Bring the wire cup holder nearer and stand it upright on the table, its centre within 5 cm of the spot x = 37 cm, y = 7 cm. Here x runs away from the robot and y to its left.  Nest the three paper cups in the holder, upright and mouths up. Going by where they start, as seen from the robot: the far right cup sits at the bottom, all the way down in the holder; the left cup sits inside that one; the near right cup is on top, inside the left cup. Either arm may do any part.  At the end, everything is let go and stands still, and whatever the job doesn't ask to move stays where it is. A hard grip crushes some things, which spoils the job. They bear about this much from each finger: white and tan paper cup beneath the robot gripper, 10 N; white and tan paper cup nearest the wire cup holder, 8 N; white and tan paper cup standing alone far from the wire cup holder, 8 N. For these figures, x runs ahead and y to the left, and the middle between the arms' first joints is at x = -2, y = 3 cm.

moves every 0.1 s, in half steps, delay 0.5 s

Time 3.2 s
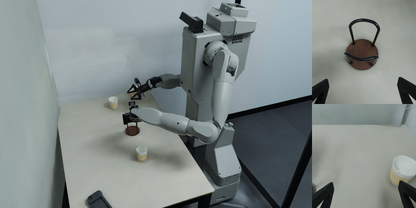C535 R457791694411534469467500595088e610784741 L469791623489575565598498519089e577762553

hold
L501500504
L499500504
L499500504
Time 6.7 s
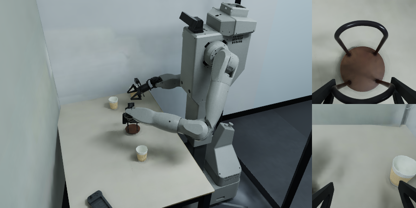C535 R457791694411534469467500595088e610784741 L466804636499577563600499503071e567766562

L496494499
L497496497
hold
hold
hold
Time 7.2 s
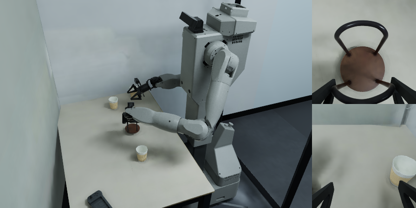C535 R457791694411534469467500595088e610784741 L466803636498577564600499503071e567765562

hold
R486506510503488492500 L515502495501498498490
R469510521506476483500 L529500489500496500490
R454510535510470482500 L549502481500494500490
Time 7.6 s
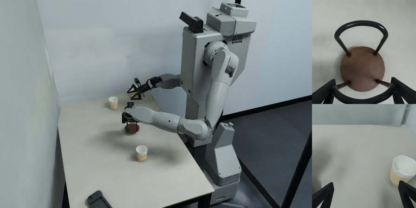C535 R457791694411534469467500595088e609784742 L465802636498577564600500503071e567765561

R447502537513470486500 L566508476501492498490
R455508527512468483500 L578512472501492498490
R456510529514468484500 L579510473500492500490
R467502520510480491500 L552508480
R465504526512480489500e422474577 L551508482499494497490
R464510523512474485500 L557504482500492500490
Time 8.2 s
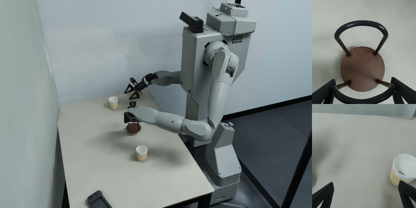C535 R452794698421544458453501588088e599784752 L470800633496577564600500506071e573765558

R474510519510478489500e427468570 L547500487
R458504534516478491500e413456578 L553514481499496497490
R458506530517472489500 L557514482499494497490
R455510531518466485500e384430584 L557508484500494500490
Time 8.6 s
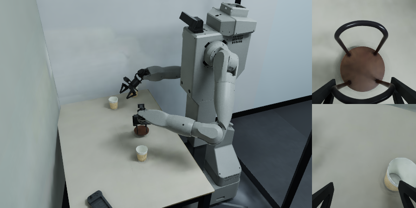C535 R446795703434555449439500579088e582782768 L483802628493577563599499511071e587765552

R445508542522468486500e377420584 L549518481501494498490
R456502533515478493500e411436560 L529518491
R459500532515478493500e414436552 L518514498
R462500529515478495500 L512512502
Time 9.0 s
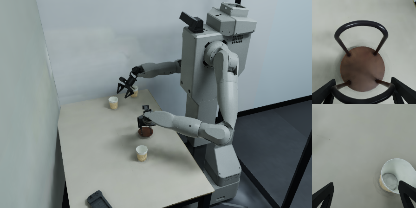C535 R441798706447563443427501569088e569776780 L491802625490577563599500515071e596763548

R464498523514480496500 L511510500
R474494514509490499500 L508508501
R478494514506492500500 L506508500
R486502510505490498500 L503506503
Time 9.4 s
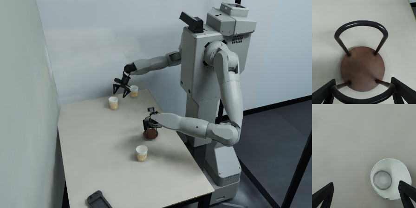C535 R435801710463573442417502555088e552766791 L499804622489577563598498519070e605761546

R488508511508490496500 L504508501
R480500514509492499500 L503508503
R480492510506490500500 L502508501
R479494512506490500500 L501508503
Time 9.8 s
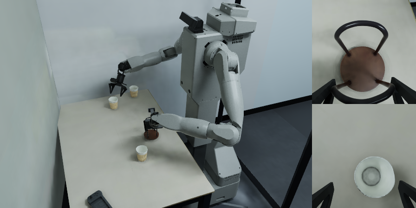C535 R430801714472578444411501546088e541757796 L500805622489577563598499519070e606761545

R486498510504494499500 L504508501
R490496505e487484508 L503506503
R496498501e494488506 L503506503
L503504503
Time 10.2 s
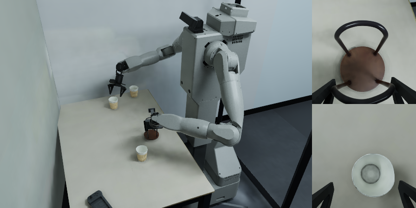C535 R429803715478581445408502539088e536754797 L500805622489577563598499519070e606761545

L503504503
L502504501
hold
hold
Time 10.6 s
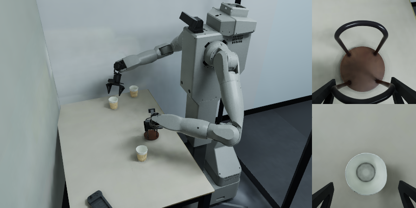C535 R427803717481582446407502536088e532752798 L500806621489577563598499519070e606761546

hold
hold
R497518490 L500502500
R494534481 L500504500
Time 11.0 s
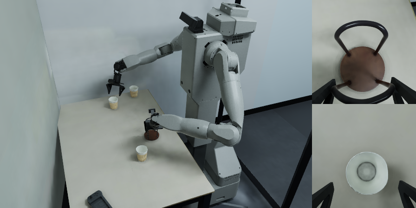C535 R427803717481582447407502536088e532751798 L500806622489577563598499519070e606761546

R492544474 L500506500
R494548468 L499508502
R493536476 L501508503
R491522482 L501508503
R494514487499500502487 L501508503
R492512493501500503487 L500510500
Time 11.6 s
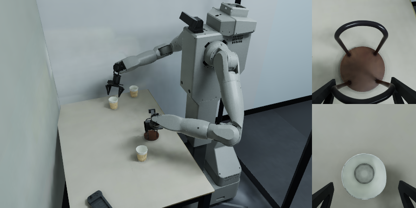C535 R425806715481582447407501536088e531753796 L500807621489577563598499519070e606761546

R497508497502500501486 L500508500498498499520
R500504500500500500494 L502508501498498499520
L504506501498498499515
L504506501
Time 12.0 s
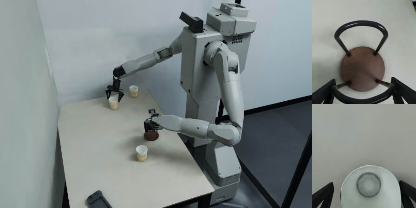C535 R425813710481582446407502536085e530757791 L500807622488577563598500519070e606761546

L503506499
hold
hold
R500488500 L502488494
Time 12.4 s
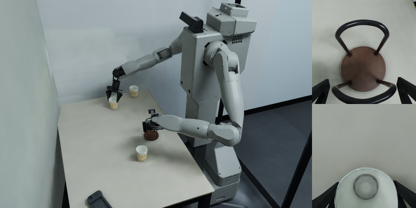C535 R424814710480582446407501536071e530757791 L499808622487577563598500519088e606762546

R500474500 L503476486
R499454502 L504456476
R500438500 L504442463
R499430502 L506436458
R501430503 L506434458
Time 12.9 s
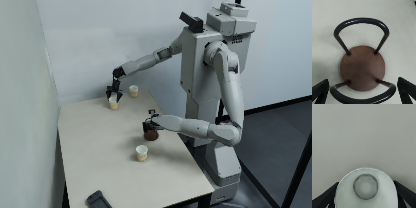C535 R424814710480582446407501536071e530757791 L500808622487577563598500520088e607761546

R502458501 L501458473
R500482500 L500482487
hold
hold
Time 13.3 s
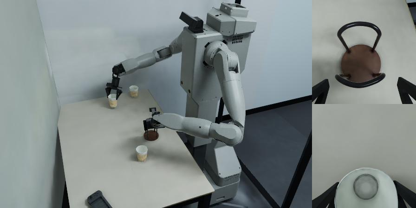C535 R423806710480582446407501536071e529755792 L502801618488577563598499520088e608758543

R504500499
hold
hold
hold
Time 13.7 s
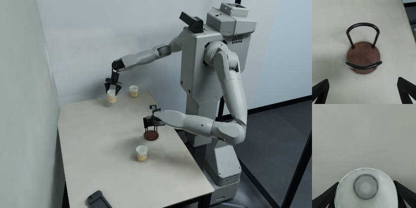C535 R423797710479582446407499536071e528752795 L501793613487577562598501520088e609754539

hold
R520492484500496500500 L503498480500490500500
R541484468500492500500 L505496461498478499500
R556476454500488500500 L507500450496474499500
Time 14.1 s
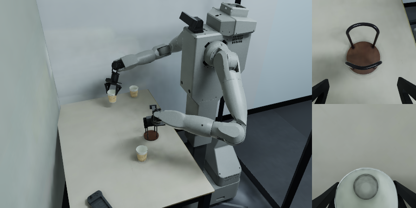C535 R423797710479582446407500536071e528752795 L501793613487577562598501520088e610754539

R556474456502488501500 L510502455497476497500
R553474457502488501500 L509502463499478497500
R553474457500488500500 L506500464498480499500
R554476455499488502500 L504502463498480499500
R556478456499488502500e499486510 L501500462498478499500
R556478456502488501500e494486511 L498502463499478497500
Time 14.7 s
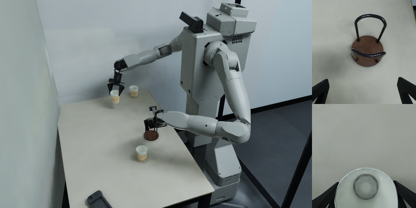C535 R431795704483582445405501531071e529752796 L502792606479578559594500533088e615751537

R553476457502488501500 L497502465499478497500
R545470456501490504500 L495502465498478499500
R548472453499490504500 L491504465498480499500
R554480453499488502500 L488504468499480497500
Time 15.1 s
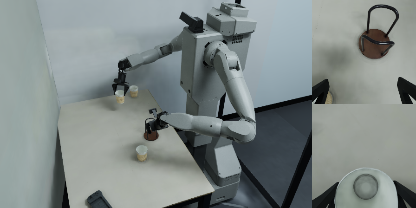C535 R442790695488582444403501523071e530751797 L502792599471578555588500547088e621749536

R555482451499488502500e488494498 L484502467499478497500
R553480453501488503500e484494497 L480504467498478499500
R551476452499488502500 L481510470498478499500
R545476456499490504500 L478512471500478500500
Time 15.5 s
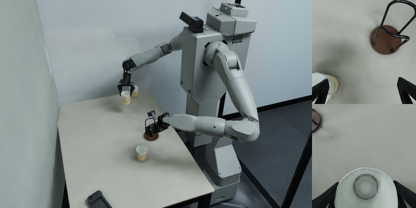C535 R453787686493582444401502516071e529750798 L500791592463579549580500560088e625748537

R548480453499490504500 L478514473501478498500e497512508
R556486448499488502500e483506483 L480516474501478498500e495510507
R554484449499488502500e479504482 L481514470498478499500
R549478451499488504500 L477512469498478499500
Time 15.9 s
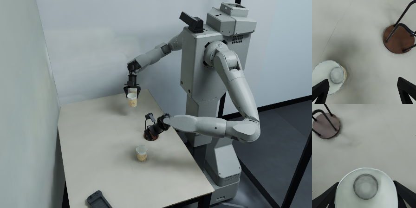C535 R466785677498582443400503507071e528751796 L497791585457580542570500571088e626750538

R544478452498490506500 L478518473500478500500
R547482455499490504500 L484524480501480498500
R524482474501494504500e450454504 L491516490501488498500e496502501
R512480477500494506500e454460499 L491510490500490500500e496494494
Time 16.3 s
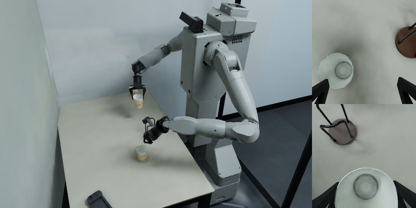C535 R477783668503583444400503499071e526752794 L494795580453581535559499581088e626753541

R512482477500494506500 L491508482498490499500
R514486477499494504500 L486504474497488501500
R513488481 L489508488500490500500
R512492483e479484495 L492508493500492500500e494492492
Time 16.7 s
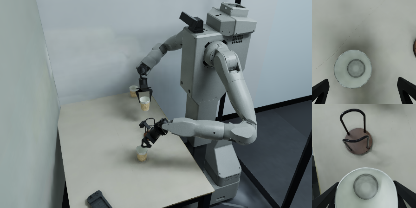C535 R488782659508582443400504492071e519748792 L490798575449582527547499589088e625758545

R513494486499496502500 L494504494e495484483
R502488488 L496502488498496499500
R502490488 L488496481495494502500
R508494488499498502500 L489498488497494503500e494488487
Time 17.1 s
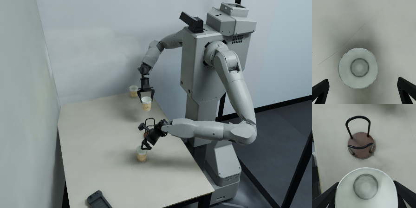C535 R491780656508583444401502489071e512743791 L488800573448582524541499591088e624758545

R512494489 L494502494e494482481
R498492493 L498498493
R498492495 L495494485
R499496497 L493494491
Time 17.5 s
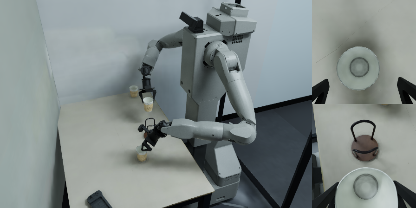C535 R494780653509582444401502487071e509741790 L488802572448582522537498593088e624757544

L495496496
R499496497 L495496496
R499496497 L497496497
R498496499 L497496497
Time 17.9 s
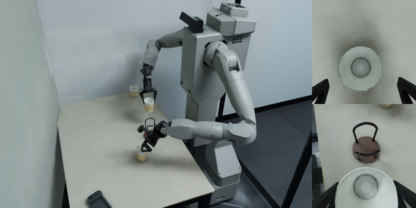C535 R496779652509583444401502486071e507740789 L488803572448583521535499593088e623756542

hold
hold
hold
hold
R505500474500498500500 L496506501
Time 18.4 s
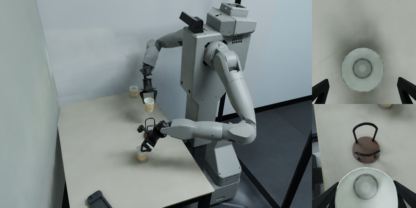C535 R496779652509583444401502486071e507740789 L487802571447582521535499594088e623756542

R508500448 L493512502
R508494422499494502500e423476431 L488518504
R499488411499496504500e411470416 L489522513e482490490
R499488411e417470416 L489520513e483484483
R505502406499496502500e427484407 L490512505
R507512401499494504500e436498399 L484508490
R505512413499494504500e452502413 L487512500
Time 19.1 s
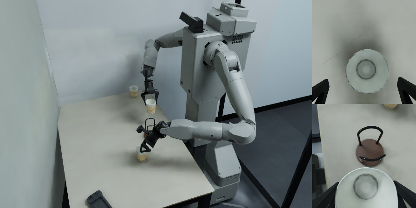C535 R499780648511583445401503485071e503739786 L486803570446582519535501594088e622756542

R503530448 L493516508e485490488
R499558478 L493516513e484486486
R495574496 L492508504
R500576500e494496492 L488502492
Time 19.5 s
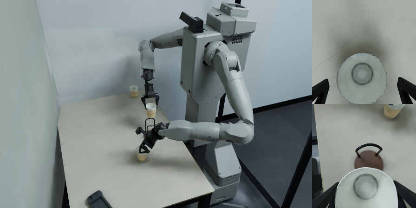C535 R499781635511583446401502484071e492736774 L484807572447582520535500594088e619755541

R501570496e491494488 L492506499
R495558496 L496510505e488486487
R483550494 L495510507e486482485
R496562499 L495504502
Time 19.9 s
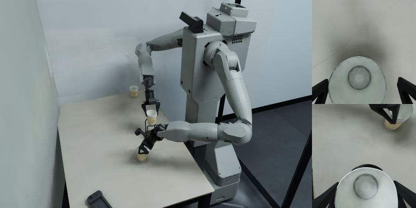C535 R500788626511583445402501482071e487737763 L483810574447582521535499593088e617754539

R506560502 L490500492
R504546499 L494504500
R501526498 L499508504501500498486e489486488
R498520499 L498506506503500499486e488482485
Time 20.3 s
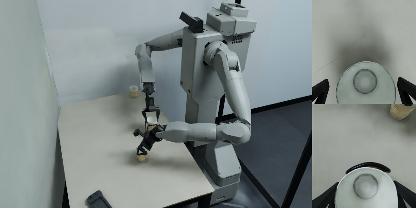C535 R500801625511583445402501482071e487738762 L482812574447582520535500594088e615753539

R498510499500500500519 L497498501502500501485
R498506499500500500519 L493494491499500502494
R498506499499500502514
R498504499
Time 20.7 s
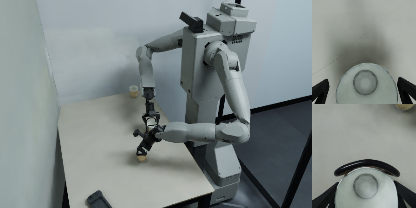C535 R500811626511583445402501482071e488741761 L480812573447582519535500594086e614751537

hold
hold
hold
R501490504 L502488501
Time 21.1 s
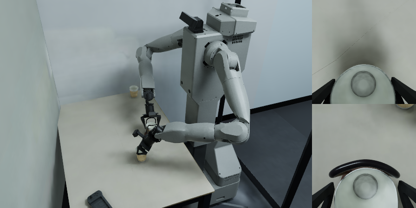C535 R499812625510583445402501483087e488742761 L480813573447582520535500594071e613749536

R499476508 L502474501
R497454516496500499500 L502454501
R492438523e506480538 L499438497
R486428527496502499500e504474542 L498430495e495458471
R490430528496502499500 L498430495e492452468
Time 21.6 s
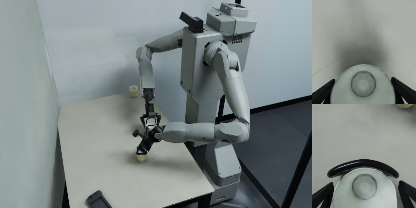C535 R499812625510583445402500482088e488741761 L480812573447582520535499594071e613749536

R501462522 L497452490
R499486510 L495476490
R497498503
L504504501
